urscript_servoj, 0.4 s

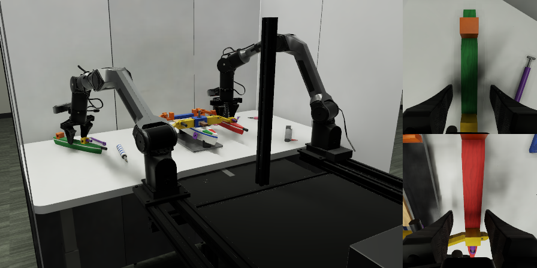R joints 22 121 -89 1 64 21, 377 -153 84, -3 3 -100, 0 -100 -3, 47. L joints 11 144 -126 6 61 -23, 547 417 41, 22 12 -97, 51 -86 0, 55. Camera -816 626 453, 84 -46 -29, -49 -87 -1
servoj([0.3824, 2.1088, -1.5565, 0.0101, 1.1253, 0.3689]) # right
rq_move(136) # right
servoj([0.1956, 2.5171, -2.2043, 0.0967, 1.0670, -0.3980]) # left
rq_move(114) # left

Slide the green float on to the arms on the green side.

rq_move(134) # right
servoj([0.1976, 2.5364, -2.1837, 0.1154, 1.0216, -0.4054]) # left
rq_move(222) # left
